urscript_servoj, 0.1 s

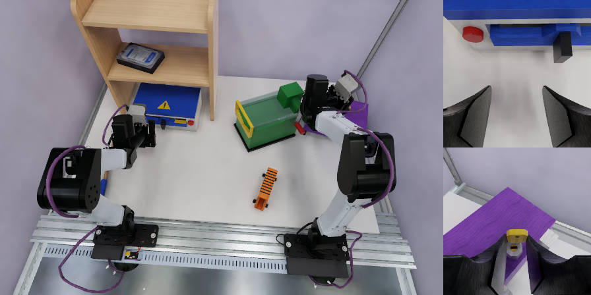R joints 7 102 66 5 68 26, 437 -403 199, 43 -88 -18, -89 -45 3, 23. L joints 2 85 26 29 4 3, 367 309 64, 87 -3 -50, -4 -100 -1, 60. Camera -180 0 888, 52 2 -85, 6 -100 2
servoj([0.1261, 1.7731, 1.1537, 0.0928, 1.1907, 0.4523]) # right
rq_move(187) # right
servoj([0.0383, 1.4754, 0.4506, 0.5010, 0.0682, 0.0519]) # left
rq_move(80) # left

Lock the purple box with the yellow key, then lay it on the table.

servoj([0.1137, 1.6424, 1.2355, -0.2945, 1.0514, 0.5513]) # right
rq_move(255) # right
rq_move(79) # left
